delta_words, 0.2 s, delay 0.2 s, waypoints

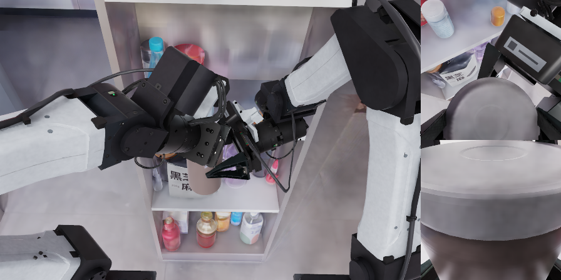R 6 510 387, -93 20 -32, -32 2 95, 67. L -3 436 383, 34 72 61, 88 0 -48, 67. Camera 283, 2 76 65, 100 -2 0

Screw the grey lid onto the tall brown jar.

R left 2 up 3 near 1 tipleft 1 close 16 L left 1 down 8 near 2 tipnear 1 cw 22 tipleft 1 close 18
